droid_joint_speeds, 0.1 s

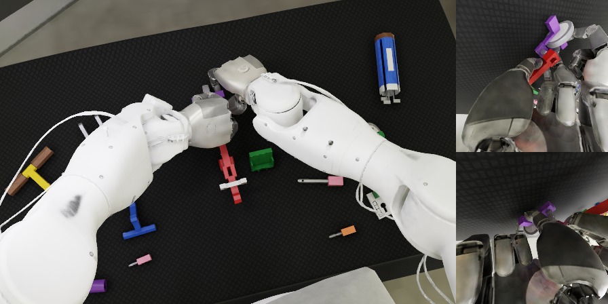R joints 67 -14 5 49 -101 3 -16, 604 -7 27, 10 28 -95, -99 4 -10, 13, tips -39 -86 193, -38 -106 193, -20 -77 100, 0 -78 94, 18 -84 82. L joints 99 -14 -52 64 -128 -40 8, 534 17 69, 47 -16 -87, 2 -98 19, 11, tips -39 87 190, -40 107 191, -22 77 101, -3 78 96, 16 84 85. Camera 239 62 940, 25 -6 -97, -24 -97 0

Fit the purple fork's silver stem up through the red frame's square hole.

[0.00, 0.00, 0.00, 0.00, 0.00, 0.00, 0.00, 1.00, 0.000, 0.000, 0.000, 0.000, 0.000, 0.000, 0.000, 0.000, 0.000, 0.000, 0.000, 0.000, 0.000, 0.000, 0.000, -0.03, 0.02, 0.00, -0.03, -0.01, 0.00, -0.01, 1.00, 0.000, 0.000, 0.000, 0.000, 0.000, 0.000, 0.000, 0.000, 0.000, 0.000, 0.000, 0.000, 0.000, 0.000, 0.000]
